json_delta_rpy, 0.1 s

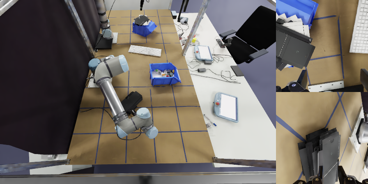R 364 -812 124, -46 66 -60, -44 42 80, 28. L 472 336 386, -12 -4 -99, -12 -99 5, 87. Camera 421 -1131 1018, 0 49 -87, 100 -1 -1

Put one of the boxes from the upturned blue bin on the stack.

{"right": {"position": {"x": 0.1, "y": -0.3, "z": -0.2}}, "left": {"position": {"x": 4.0, "y": 32.0, "z": 4.2}, "rotation": {"roll": -1.5, "pitch": 0.0, "yaw": 1.1}}}
